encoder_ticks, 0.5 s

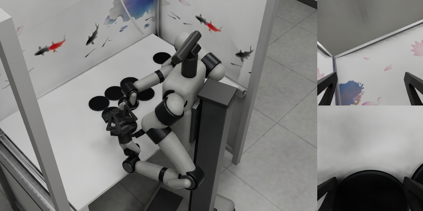R joints -19 30 -58 -110 26 69 1, 387 -2 14, 16 24 -96, 86 -51 2, 89. L joints 54 28 11 -139 0 -77 -6, 255 164 359, 37 -35 86, -9 -94 -34, 89. Torso joints 640. Base. Camera -419 1091 1573, 33 -61 -72, -88 -47 0
1832,2386,1384,796,2340,2834,2061,89,2668,2366,2178,461,2048,1170,1981,89,640,0,0,2048

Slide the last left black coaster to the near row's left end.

1834,2394,1387,785,2346,2843,2062,89,2668,2366,2178,461,2048,1170,1981,89,640,0,0,2048
